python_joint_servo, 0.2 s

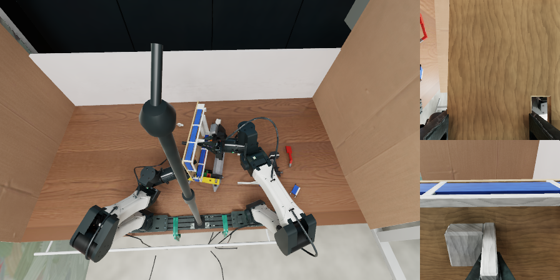R joints 19 59 54 -10 -57 -14, 229 -22 362, 22 97 -14, 98 -22 2, 9. L joints -29 61 10 61 44 -99, 188 9 250, 27 -96 13, 0 13 99, 58. Camera -149 -35 1010, 51 -3 -86, -5 -100 0
right.servo_j([0.338, 1.021, 0.941, -0.166, -1.003, -0.236])
right.gripper.move(0.009)
left.servo_j([-0.513, 1.061, 0.176, 1.064, 0.773, -1.731])
left.gripper.move(0.058)

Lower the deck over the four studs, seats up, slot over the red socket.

right.servo_j([0.337, 1.018, 0.932, -0.149, -1.002, -0.220])
right.gripper.move(0.000)
left.servo_j([-0.513, 1.062, 0.174, 1.066, 0.772, -1.735])
left.gripper.move(0.073)
